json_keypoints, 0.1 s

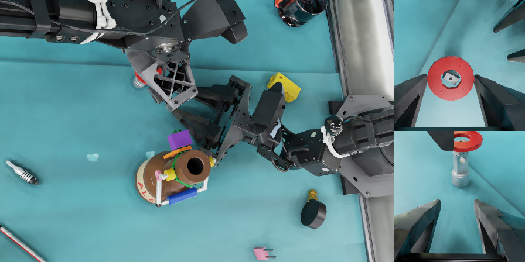R 81 -60 28, 49 84 -22, 86 -50 0, 29. L 120 0 69, 12 -23 -96, -87 -50 1, 43. Camera -114 199 696, 19 -38 -90, -9 -92 37
{"right": {"points": [22.4, -160.7, 55.4, 59.7, -47.1, 28.4, 102.5, -72.0, 28.3]}, "left": {"points": [105.2, 28.0, 185.1, 92.6, -15.6, 69.7, 147.0, 15.5, 69.1]}}

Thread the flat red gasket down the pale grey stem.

{"right": {"points": [22.3, -160.6, 55.2, 59.4, -46.9, 28.4, 102.8, -72.2, 28.3]}, "left": {"points": [104.1, 28.8, 181.1, 109.9, -3.8, 65.4, 127.3, 6.1, 65.2]}}
